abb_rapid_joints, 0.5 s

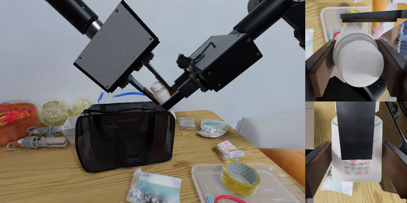R joints 22 77 31 -84 117 81 -5, 417 -28 268, -1 71 -71, 100 1 0, 43. L joints -50 80 -5 -85 -142 59 -85, 417 -13 283, 3 -71 -70, 1 -70 71, 33. Torso joints 237. Base. Camera 119 1 389, 92 1 -39, 2 -100 1
T_ROB_R: MoveAbsJ [21.8,76.6,31.2,-84.0,116.6,81.3,-5.2], vmax, fine, tool0;
T_ROB_R: g_MoveTo 43.4;
T_ROB_L: MoveAbsJ [-49.6,80.3,-5.2,-84.6,-142.0,59.5,-84.9], vmax, fine, tool0;
T_ROB_L: g_MoveTo 32.8;
Set_torso [236.9];
Set_base [0.0,0.0,0.0];

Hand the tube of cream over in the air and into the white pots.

T_ROB_R: MoveAbsJ [21.8,76.6,31.2,-84.1,116.6,81.2,-5.2], vmax, fine, tool0;
T_ROB_R: g_MoveTo 67.3;
T_ROB_L: MoveAbsJ [-49.6,80.3,-5.3,-84.7,-141.9,59.2,-85.0], vmax, fine, tool0;
T_ROB_L: g_MoveTo 0.0;
